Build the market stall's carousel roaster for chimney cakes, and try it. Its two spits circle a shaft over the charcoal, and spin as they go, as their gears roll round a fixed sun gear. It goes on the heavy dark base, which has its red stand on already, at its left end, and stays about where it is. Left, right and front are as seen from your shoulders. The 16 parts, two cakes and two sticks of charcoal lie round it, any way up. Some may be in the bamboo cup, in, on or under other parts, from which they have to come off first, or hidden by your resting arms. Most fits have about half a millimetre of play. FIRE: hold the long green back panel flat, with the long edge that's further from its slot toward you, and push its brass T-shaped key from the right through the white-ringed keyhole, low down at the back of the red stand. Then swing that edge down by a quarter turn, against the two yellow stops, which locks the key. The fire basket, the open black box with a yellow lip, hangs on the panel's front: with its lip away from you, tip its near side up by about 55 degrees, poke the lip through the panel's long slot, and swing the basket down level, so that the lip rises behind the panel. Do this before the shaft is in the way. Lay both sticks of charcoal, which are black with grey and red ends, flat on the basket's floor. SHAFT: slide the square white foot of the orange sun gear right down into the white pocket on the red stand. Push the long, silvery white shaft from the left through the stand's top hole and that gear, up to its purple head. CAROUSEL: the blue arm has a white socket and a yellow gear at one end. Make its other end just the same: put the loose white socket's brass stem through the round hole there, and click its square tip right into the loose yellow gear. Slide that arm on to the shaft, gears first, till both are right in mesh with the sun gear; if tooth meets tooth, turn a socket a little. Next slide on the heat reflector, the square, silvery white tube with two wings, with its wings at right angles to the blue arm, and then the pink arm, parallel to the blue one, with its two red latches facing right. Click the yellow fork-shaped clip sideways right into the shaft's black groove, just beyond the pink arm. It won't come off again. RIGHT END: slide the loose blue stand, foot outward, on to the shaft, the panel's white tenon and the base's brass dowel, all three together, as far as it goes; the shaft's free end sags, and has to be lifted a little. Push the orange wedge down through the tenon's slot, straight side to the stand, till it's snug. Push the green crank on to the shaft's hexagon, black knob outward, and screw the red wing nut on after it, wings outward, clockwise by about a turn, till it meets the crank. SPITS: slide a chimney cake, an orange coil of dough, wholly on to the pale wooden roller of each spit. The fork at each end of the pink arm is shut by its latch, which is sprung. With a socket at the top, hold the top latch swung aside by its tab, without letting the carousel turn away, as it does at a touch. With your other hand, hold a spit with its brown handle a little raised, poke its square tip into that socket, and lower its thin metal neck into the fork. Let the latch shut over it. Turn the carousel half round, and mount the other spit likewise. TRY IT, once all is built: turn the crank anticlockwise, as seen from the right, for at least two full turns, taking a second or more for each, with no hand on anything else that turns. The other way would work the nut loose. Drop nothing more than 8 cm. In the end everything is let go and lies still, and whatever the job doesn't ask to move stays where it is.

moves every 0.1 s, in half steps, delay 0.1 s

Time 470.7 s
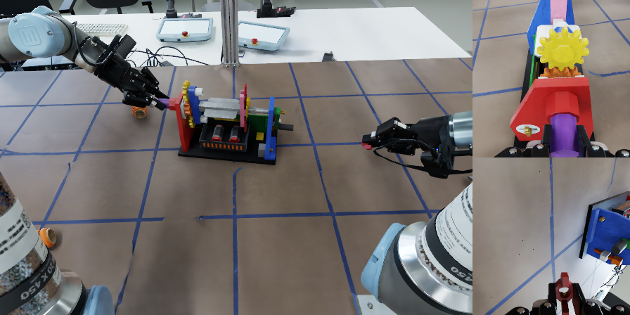C550 R577628371430557544435424494019 L449617396574566491484504401027

R336444561580434553490
R344448557576436551490
R380458545558452540490
R384462543554454536490
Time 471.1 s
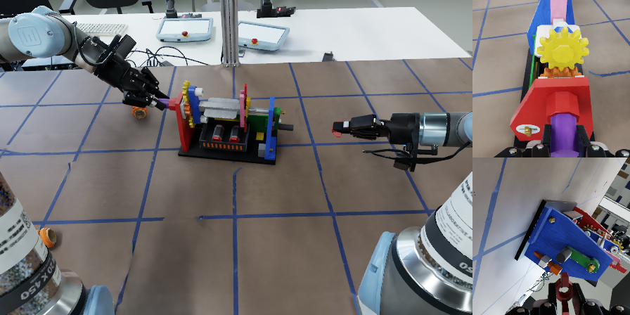C550 R558621377410527535459421454019 L449617396574566491484504401027

R384462541552456536490
R388468537544464530490
R390474533534472524490
R406482525522482516490
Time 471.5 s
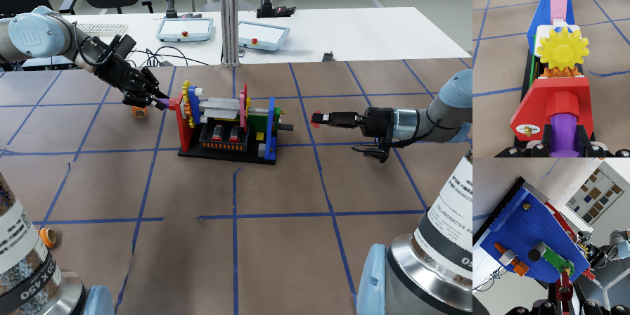C550 R545618382402507521481429433019 L449617396574566491484504401027

R422488519514490510490
R448492512506494504490
R468496508
R484496504
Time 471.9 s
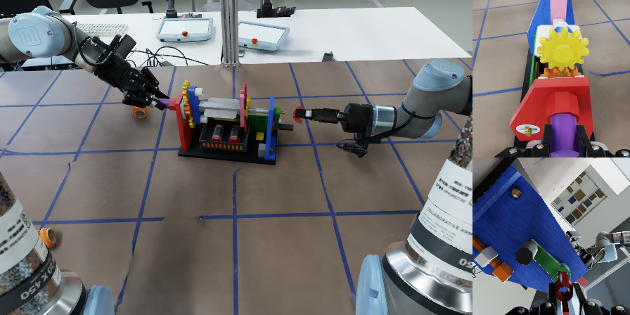C550 R535616384401500515489433427019 L449617396574566491484504401027

R492498502
R498498502
hold
hold
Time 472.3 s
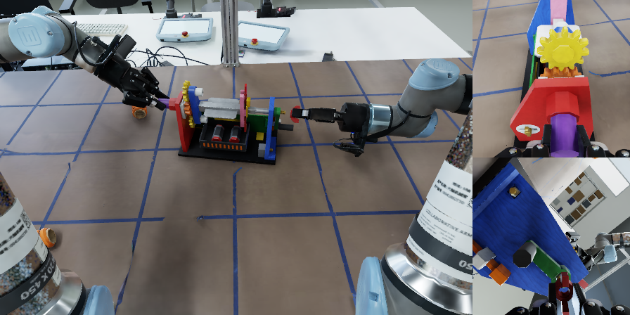C550 R533616385401500514489433426019 L449617396574566491484504401027

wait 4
R494498502
R490498502498500500490
R484500504
R482500504496500500490
R480500504
R482500504
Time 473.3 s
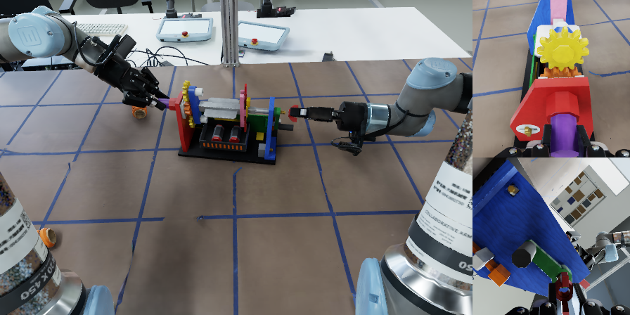C550 R532616385401500515489432427019 L449617396574566491484504401027

R482500504
R484498502
R488498502
R492498500
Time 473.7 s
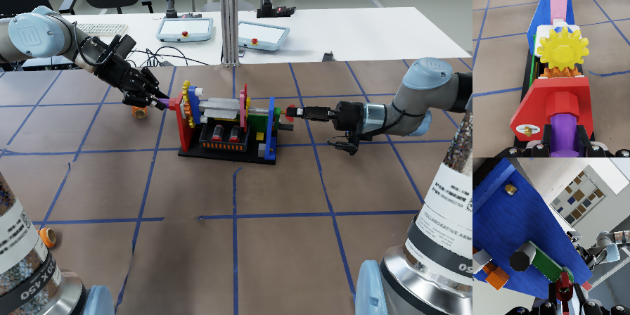C550 R530616386401500515489432428019 L449617396574566491484504401027

R496498500
hold
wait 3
R500500500456500506490
R498502502410500513490
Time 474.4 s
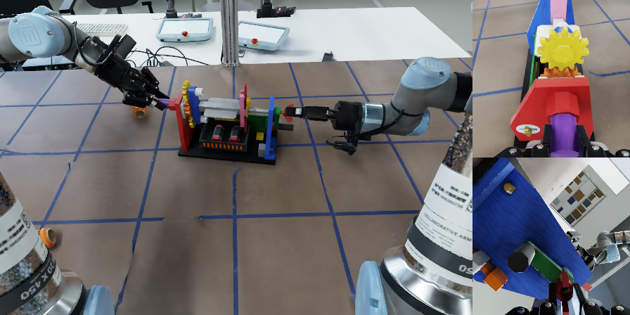C550 R529616386401501515489431428019 L449617396574566491484504401027

R498504502366500519490
R496504502338500525490
R496506500322500527490
R496506498316502527490
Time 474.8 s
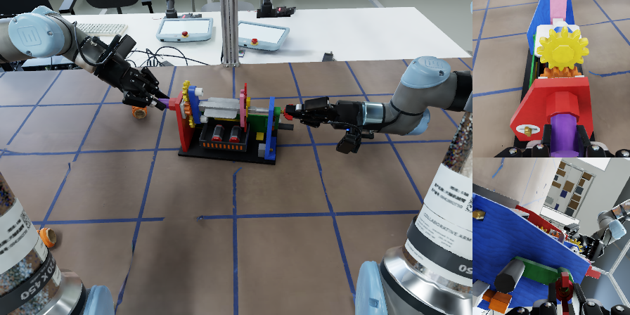C550 R529615386401501514495406467019 L449617396574566491484504401027

R496506496312500529490
R498506496308500528490
R498506496304502528490
R498504494300500528490
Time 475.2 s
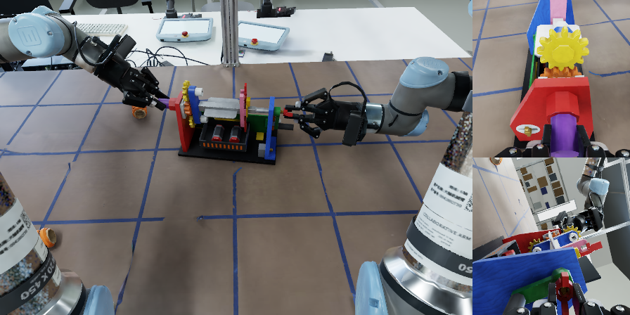C550 R529616386401500514505408538019 L449617396574566491484504401027

R500504494296500530490
R500502494292502530490
R500502494286502530490
R500500494280502532490
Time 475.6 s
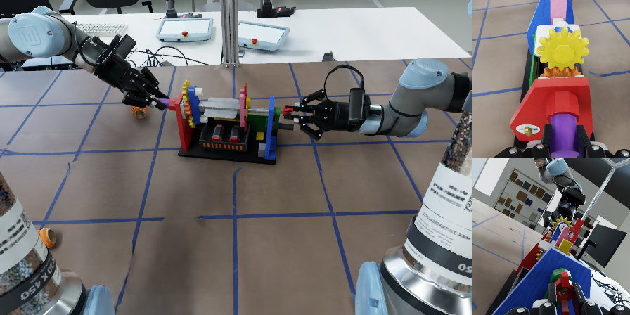C550 R528616385401500514513464592019 L449617396574566491484504401027

R500498496276502532490
R500498496268502534490
R500496496262502534490
R500496498256502536490
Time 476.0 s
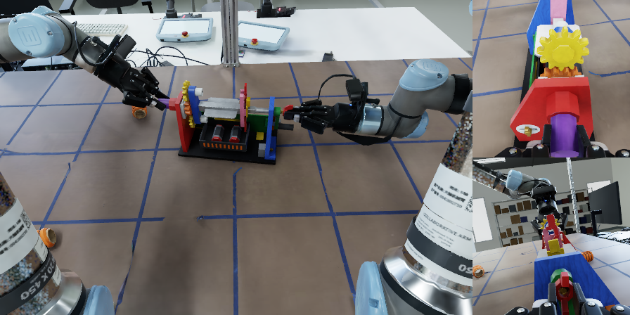C550 R528616385401501514514523596019 L449617396574566491484504401027

R500496498248502536490
R498494500242502538490
R498494500234502538490
R496494502228502540490
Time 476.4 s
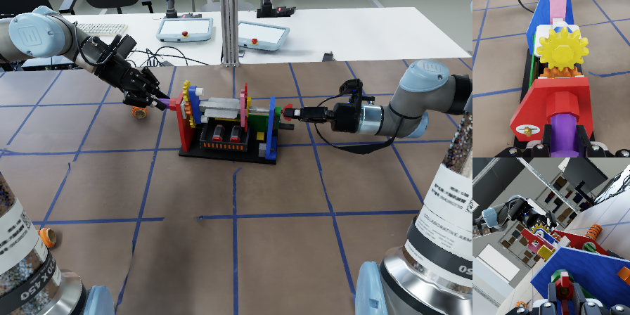C550 R528616385401501514509579561019 L449617396574566491484504401027

R496494502222502540490
R496496504214502542490
R494496504208502542490
R494496506202502544490
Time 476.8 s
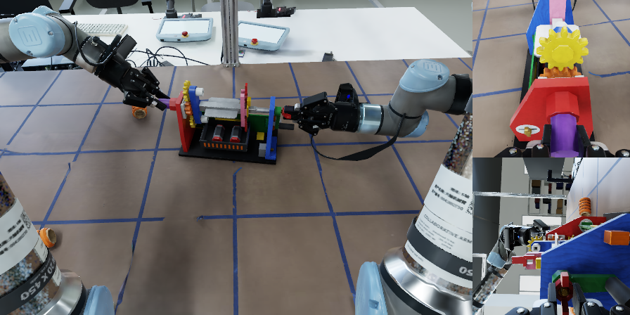C550 R528616385401501514500600497019 L449617396574566491484504401027

R494498506196502544490
R492498506190502546490
R492500506184502546490
R492500508178502545490
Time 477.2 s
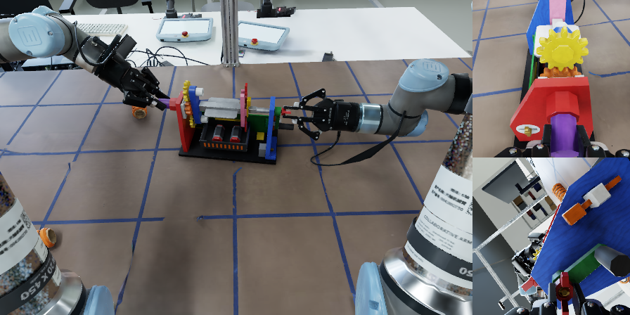C550 R527615385401500514491575434019 L449617396574566491484504401027

R492502506172502547490
R492502506168502547490
R490504506162502549490
R490506506158502549490
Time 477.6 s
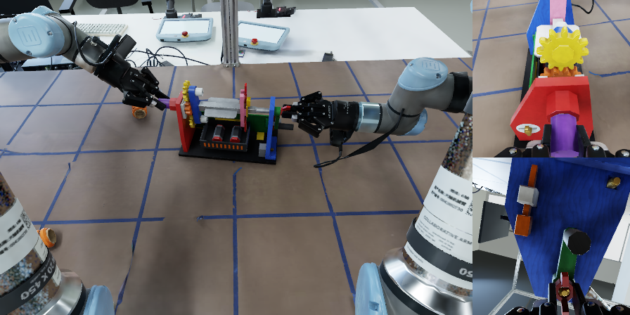C550 R527615386401501514486513402019 L449617396574566491484504401027

R490508504152502551490
R490508504148502551490
R490508502144502553490
R490508500140502553490
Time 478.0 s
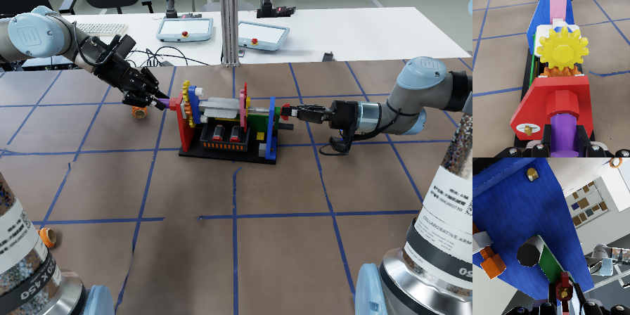C550 R527615386401501515487444418019 L449617396574566491484504401027

R492508498136502553490
R492508498132502555490
R500500500500500500490
R500500500500500500490
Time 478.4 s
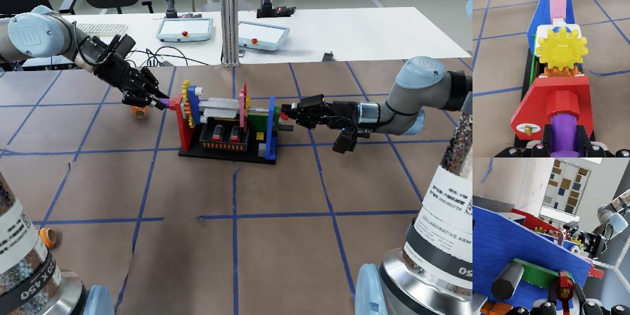C550 R526616386401501515497402483020 L449617396574566491484504401027

R502500500534500494490
R504500500542500494490
R504500500528500496490
R504500498516500498490
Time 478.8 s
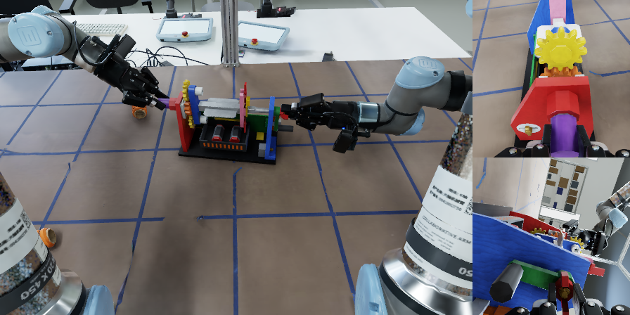C550 R526616387401501515495404473019 L449617396574566491485504401027

R504500498508500498490
hold
hold
hold
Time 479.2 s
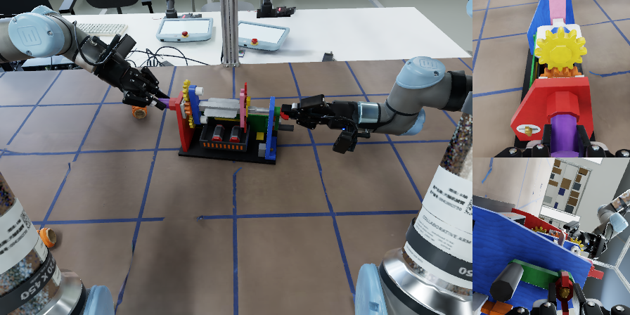C550 R526616386401501515494406468019 L449617396574566491484504401027

hold
hold
hold
hold
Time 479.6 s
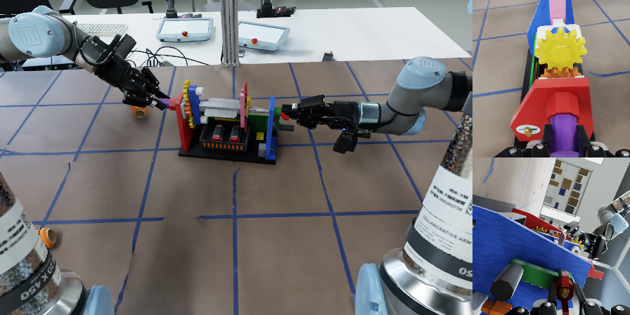C550 R527616386401501515494406467019 L449617396574566491484504401027

R500500500498500502514 L498500500500500500516
R500500500498500502514 L498500500500500500516
R502500500498500502514 L498500500500500500516
R502500502498500500514 L498500502500500500516
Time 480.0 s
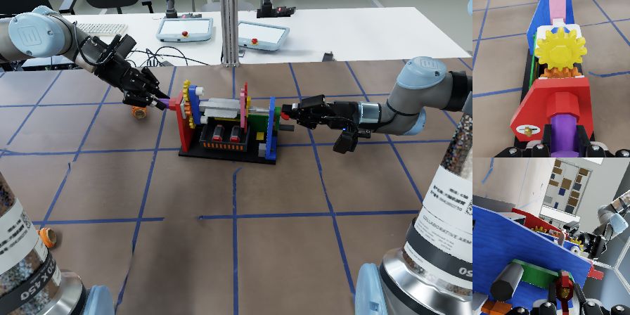C550 R527615386401501515494406467021 L449617396575566491484504401028

R500502502498500500510 L498500502500498500513
hold
R518502498 L484488504
R536502494 L472476504
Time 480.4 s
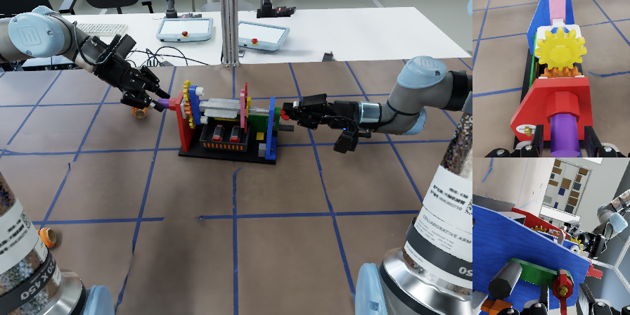C550 R527615386401501515494406468033 L449617396575566491485504401042

R568500487500498500500 L456462506504502502529
R594498479502498498500 L444452508506506502529
R612494457512488490509 L448460510520518506529
R625488435522480480509 L454472512532530508529
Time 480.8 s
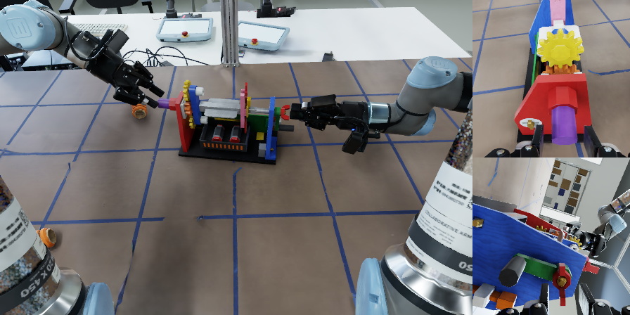C550 R534616385401501514494405468033 L444614397574566492484505401049

R639480407536466468509 L462492514556552514516
R651476385546456458509 L468506518574568521500
R661474367552450452500 L470518522590584525500
R669474357556446448500 L474524524600592529500
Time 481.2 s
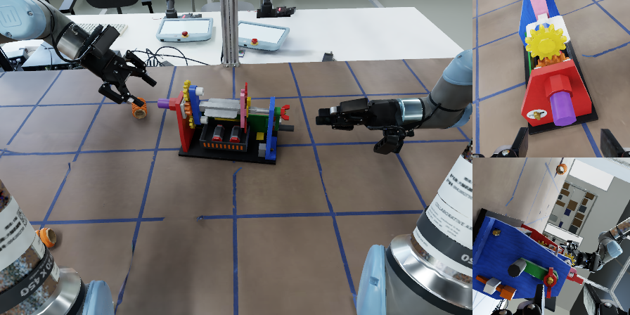C550 R550613375401510503489411455042 L439612399569572492466523409071

R673474351558444446500 L476528524604600531500
R675472349560442444500 L476528524606604531500
R675472349560440444500 L476528526604610533500
R675470349560440442500 L474528526600612537500
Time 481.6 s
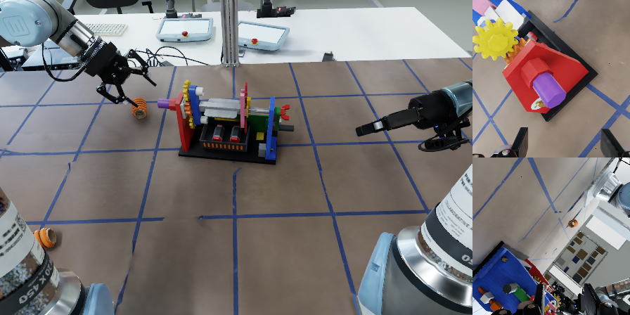C550 R570610358407533486485428432042 L436615402558581500432549446071

R675470351560440442500 L474530526596616539500
R675468351560440444500 L474530526592618543500
R675468353560440444500 L474530526586620547500
R675468353560440444500 L476530526582622551500
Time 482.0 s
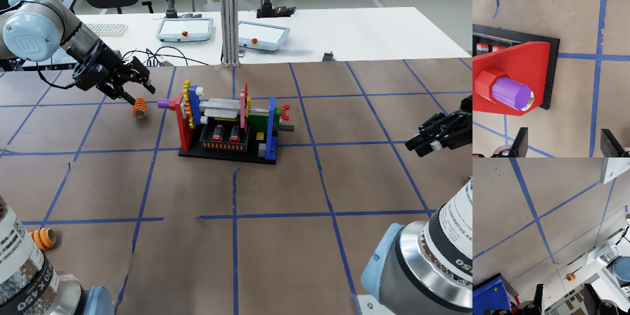C550 R591607340422558476490452413042 L432619405547588510412547505071

R673468355560442444500 L476528526578622557500
R671468357560442444500 L476528526574622561500
R659470365556446448500 L476528524567624565500
R649470373552448450500 L474528524563624567500
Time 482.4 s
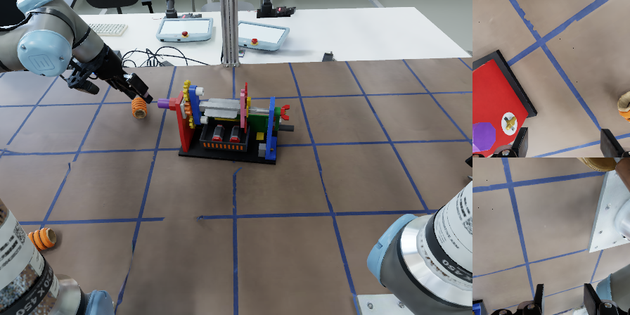C550 R612603323444580478505477403042 L429623408534592520422516560071

R621476395542456458500 L474528524557626570500
R599480415532464466500 L474528526553626572500
R579484431526472474500 L476530526545628576500
R564486443522476478500 L476530524539628578500
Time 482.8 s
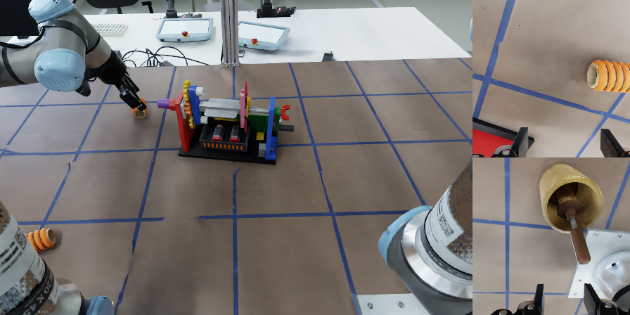C550 R628600310463592486520493402042 L426626411520593530463479591071

R544490460516484484500 L476530524533626582500
R528494474510490490500 L476530524529626586500
R516496486506494494500 L476530524523624590500
R508498492 L476530524521622594500
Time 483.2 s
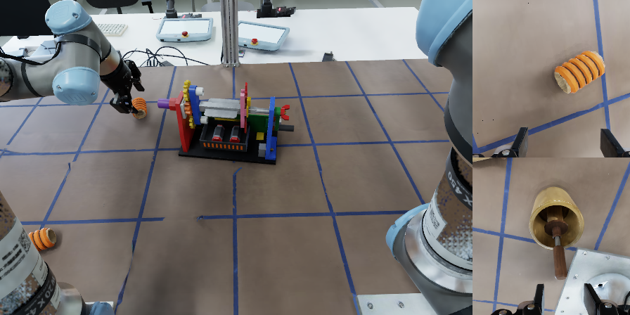C550 R634598305470595490528499404042 L422629414506592538523462589071

R504500496 L476530524517616592500
L478528522515612590500
L482524520513598580500
L484522516511584570500
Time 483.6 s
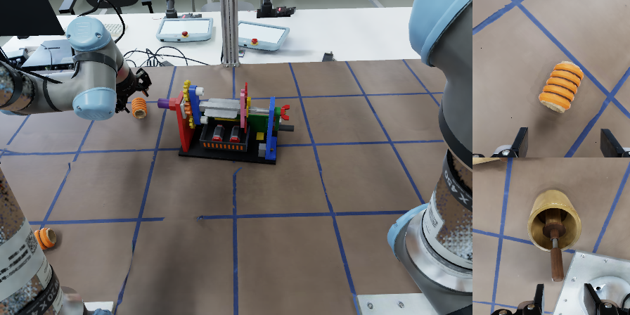C550 R635598304471595491529500404042 L419633418490587548579477557071

L488518512508566556500
L492514510506552544500
L496510506504534528500
L498508502502520518500
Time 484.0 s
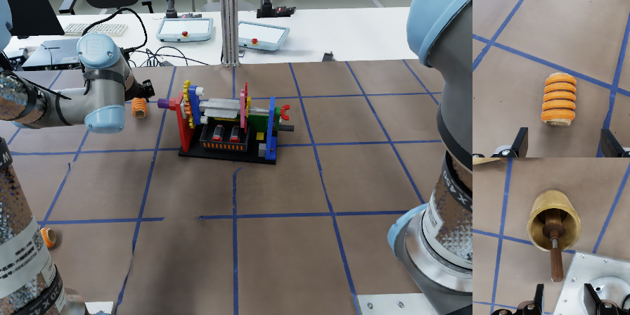C550 R635598304471595491529500404042 L417635419485583554593494535071

L500506500502512510500
L502504500500506504500
L502504498
L504504498
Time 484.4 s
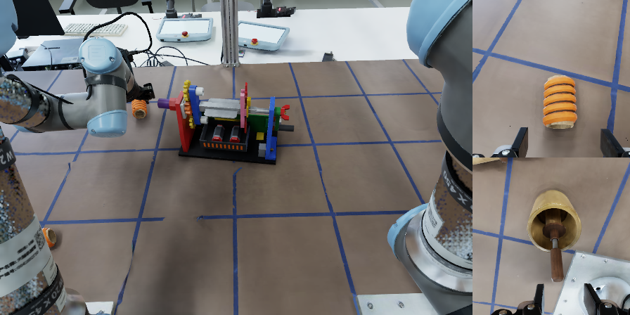C550 R635598304471595491529500404042 L417635420484582555596499529071

L504504498
hold
hold
hold
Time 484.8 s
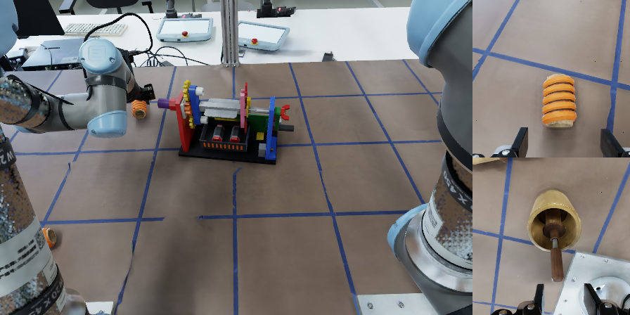C550 R635598304471595491529500404042 L417635419484582555596499528071

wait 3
R494518500 L494516512
R488538500498496500500 L490532522
R480562500498494502500 L484552536
R472582498498494502500 L480566546
R472586496498494502500 L478570548
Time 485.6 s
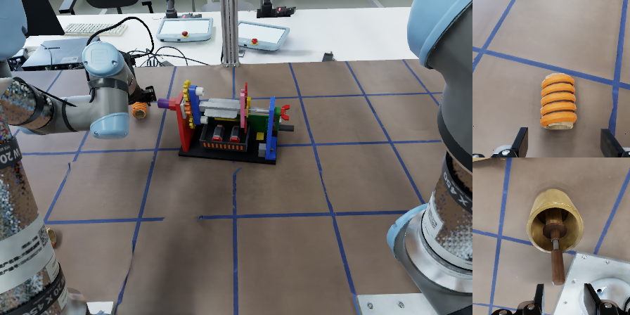C550 R634602304471595490530499404042 L417639421485582555596499528071

R472586494 L480570548
R476574494 L484560542
R480562494 L486550536
R486542496 L490534526
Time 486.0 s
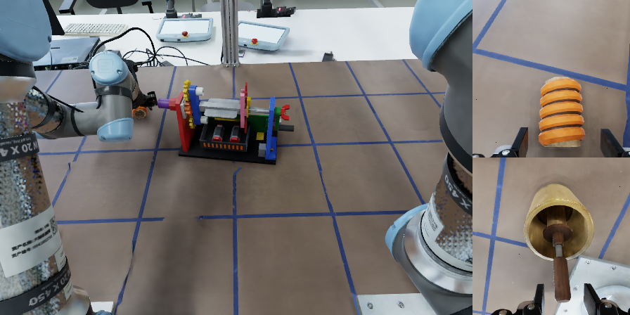C550 R631612304471595489531499405042 L414647427485582555596499529071

R490528498 L492520516
R494516498500500500460 L494510510502500502460
R496508500500500500460 L496502506502500502460
R498504500500500500460 L496500504500500502460
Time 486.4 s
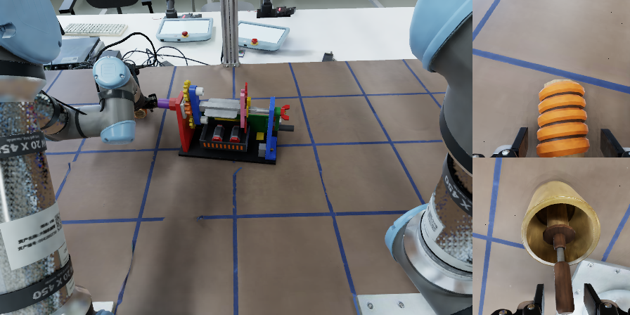C550 R630616303471595489532499405042 L414651429485582555596499528071

L496498502
R500502500500500500472 L498498502500500500460
R500502500500500500483 L500500500500500500460
R500502500500500500483 L500500500500500500460
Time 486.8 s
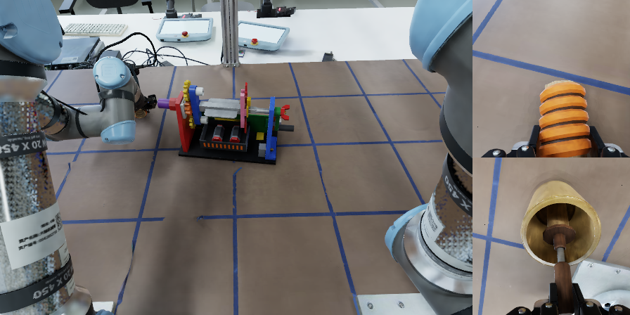C550 R629616303471595489532499405017 L413651429484582555596500529047

R500502500500500500483 L500500500500500500460
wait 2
R504492502498500508490 L500480500
R510484504496500514490 L500462500
R520470506494500524490 L502434494500502500490
R526460508492500532490 L504412488500506500490
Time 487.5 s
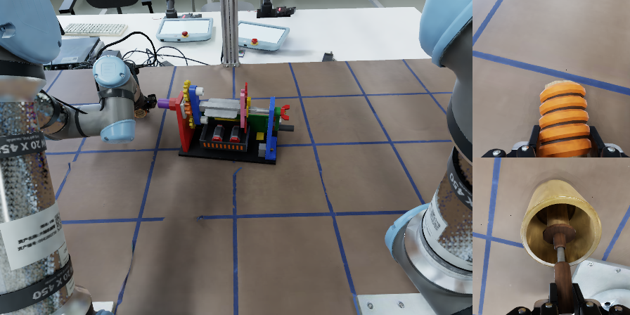C550 R630616303468594488532499405017 L413649429484582555596500528047

R534452510490500538490 L516404462496520500490
R536446510488500542490 L527404434492534502490
R534436510488500538490 L543396396486554502490
R528424510490500532490 L557390366482570504490
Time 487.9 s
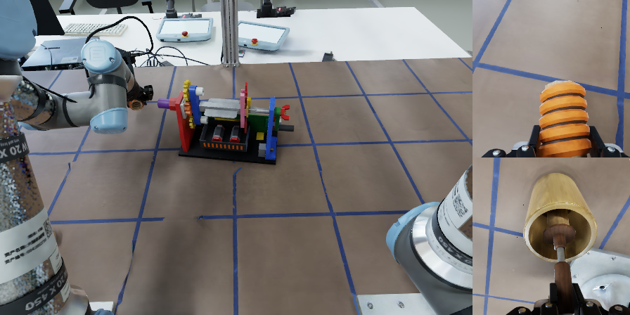C550 R633610304455588484532500405017 L415639425488583555598500522047

R520398506494500522490 L567384345480584506490
R514372504496500514490 L575378329478592506490
R508356502498500508490 L583378323478600506490
R504348502 L591380319480604504490
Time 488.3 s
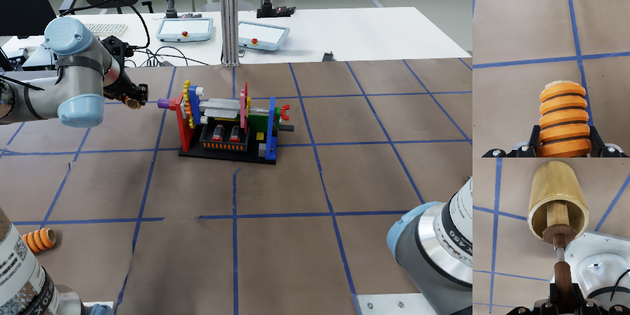C550 R636597305445582481532500405017 L424623406505588548599503484047

R498364504502498502490 L599388325482610502490
R492380506504496500490 L607396333486614498490
R474414514512486502490 L615412353492618494490
R456442522520476506490 L621424369496620490490
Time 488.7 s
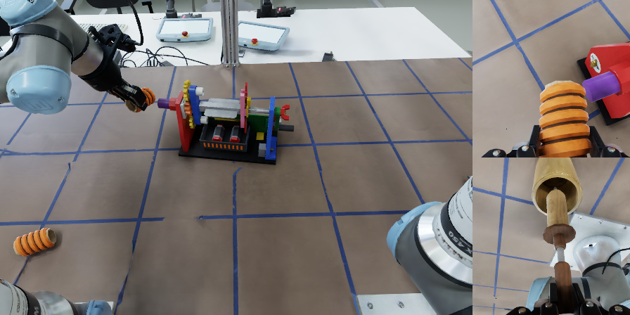C550 R636583306445581481533500405017 L434611388521591536584502446047

R422474537536458510490 L627444395502622484490
R394498551550444514490 L633458415506622480490
R361516567564426519490 L635472433508618476490
R337528577576414523490 L632482447510614474490
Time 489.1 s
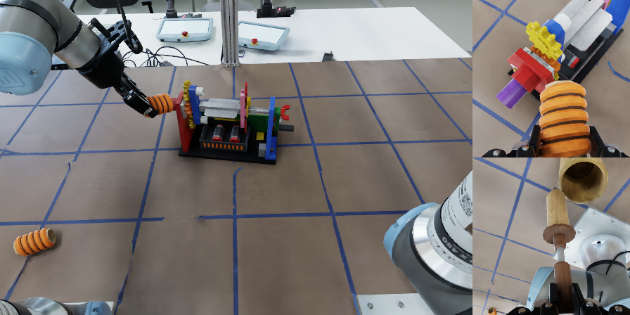C550 R626579311444581484549517414017 L451604373542589517542497409047

R323534585584406523490 L618490459510600476490
R313538589588400523490 L604494467508588478490
R307540590592398521490 L582496475506570482490
R305540592594396519490 L564496481506554486490
